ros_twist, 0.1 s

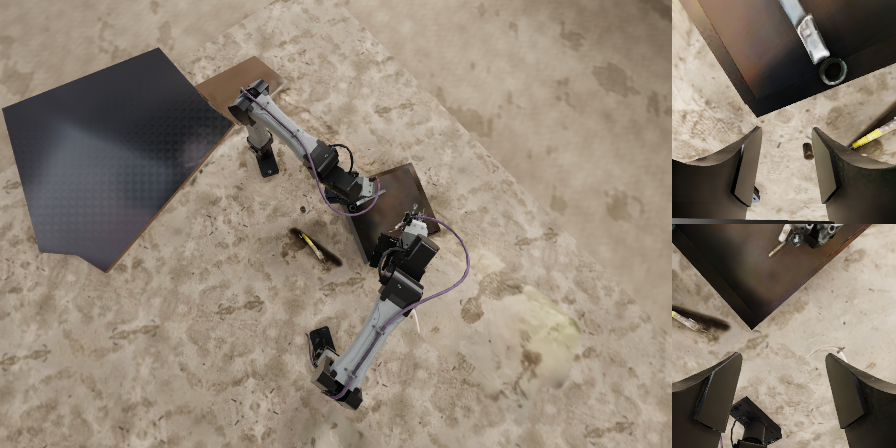R 290 -165 241, 29 39 -87, 80 -60 -1, 87. L 213 110 136, 35 -10 -93, -41 -91 -5, 51. Camera 106 -180 1070, 7 20 -98, 95 -32 0

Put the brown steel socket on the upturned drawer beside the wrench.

right_twist: {linear: {x: 0.005, y: -0.002, z: -0.003}, angular: {x: 0.00, y: 0.00, z: 0.00}}
right_gripper: {position: 0.087}
left_twist: {linear: {x: -0.092, y: 0.018, z: -0.018}, angular: {x: -0.05, y: 0.00, z: -0.71}}
left_gripper: {position: 0.052}
